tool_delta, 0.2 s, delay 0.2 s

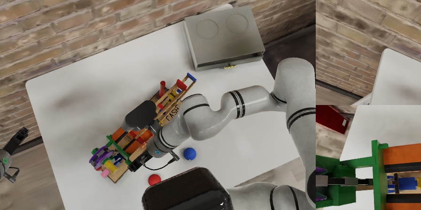R -69 876 70, -47 85 -25, 59 51 63, 13. L -375 814 148, -8 82 57, 73 -34 59, 20. Camera 990, 0 96 27, 100 0 0

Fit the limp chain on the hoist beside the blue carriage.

R498508513500501500487 L500500500500500500499
